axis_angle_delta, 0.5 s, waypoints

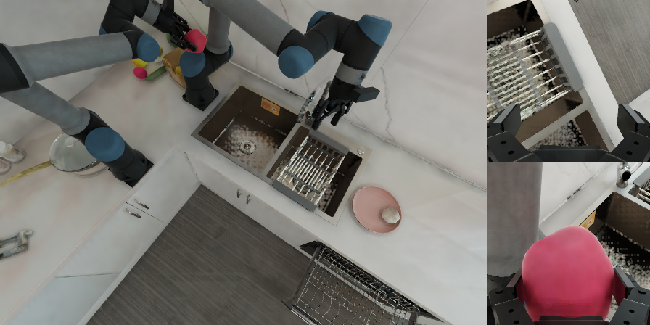R 36 252 344, 51 47 -72, 66 -75 -3, 70. L 633 193 334, 6 -41 -91, -46 -82 34, 85. Camera 648 -296 947, -23 34 -91, 83 56 0

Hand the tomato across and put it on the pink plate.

right position: 10.0 0.0 -4.0; rotation: 0.76 -0.64 0.14 13.8; gripper: 3.0
left position: -15.1 2.6 3.5; rotation: -0.39 0.70 -0.60 16.8; gripper: 8.5
